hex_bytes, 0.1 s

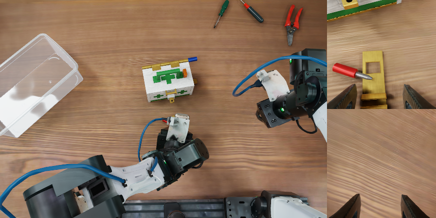R 279 640 195, -7 99 15, 92 1 39, 40. L 43 765 174, 13 69 71, 99 -2 -17, 45. Camera 786, 0 95 31, 100 0 0

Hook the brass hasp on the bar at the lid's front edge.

80080080080080080091781580F7FC7F38087F895B
